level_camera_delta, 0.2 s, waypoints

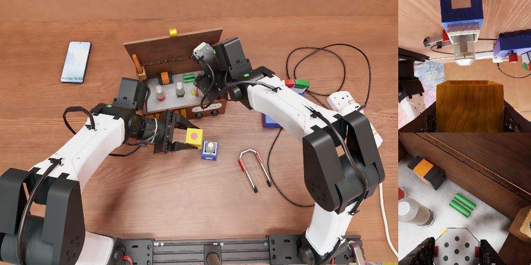R 10 696 398, -46 75 46, 71 0 71, 39. L -13 660 210, 88 47 -5, 11 -9 99, 42. Camera 792, 0 95 32, 100 0 0

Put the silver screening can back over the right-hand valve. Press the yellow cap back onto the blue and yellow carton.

R501502499500505500494 L500500500500500500492
